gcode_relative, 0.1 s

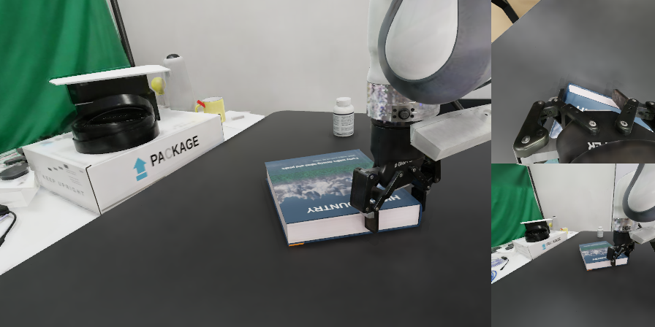R 390 -41 17, -2 0 -100, 54 84 -1, 90. Camera 325 425 326, 53 -75 -40, -84 -54 -12

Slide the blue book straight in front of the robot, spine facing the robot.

G91 G1 X-26.7 Y-15.6 Z0.6 A0.3 B0.7 C4.8 S89.5
